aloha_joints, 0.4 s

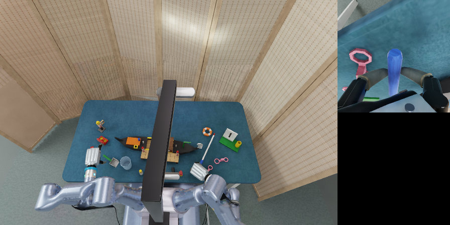R joints -39 -108 70 -97 -58 -52 -149, 216 -246 36, 40 -21 -89, 44 90 -1, 17, tips 3 78 130, 5 120 137, -7 87 84, -25 86 81, -44 91 80. L joints 5 -67 -2 -112 87 91 23, 274 377 172, 46 -27 -85, 89 20 42, 98, tips -1 38 136, -2 153 144, 11 83 87, 29 83 82, 48 89 80. Camera -164 -31 1333, 55 0 -83, 2 -100 2
[0.089, -1.170, -0.036, -1.955, 1.522, 1.585, 0.393, 1.00, -0.001, 0.038, 0.136, -0.002, 0.153, 0.144, 0.011, 0.083, 0.087, 0.029, 0.083, 0.082, 0.048, 0.089, 0.080, -0.676, -1.884, 1.225, -1.690, -1.020, -0.908, -2.597, 0.17, 0.003, 0.078, 0.130, 0.005, 0.120, 0.137, -0.007, 0.087, 0.084, -0.025, 0.086, 0.081, -0.044, 0.091, 0.080]

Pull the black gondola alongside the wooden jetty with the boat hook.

[0.089, -1.170, -0.036, -1.955, 1.522, 1.585, 0.393, 1.00, -0.001, 0.038, 0.136, -0.002, 0.153, 0.144, 0.011, 0.083, 0.087, 0.029, 0.083, 0.082, 0.048, 0.089, 0.080, -0.661, -1.924, 1.227, -1.611, -1.016, -0.925, -2.650, 0.00, 0.003, 0.078, 0.130, 0.005, 0.120, 0.136, -0.007, 0.087, 0.084, -0.025, 0.086, 0.081, -0.044, 0.091, 0.080]
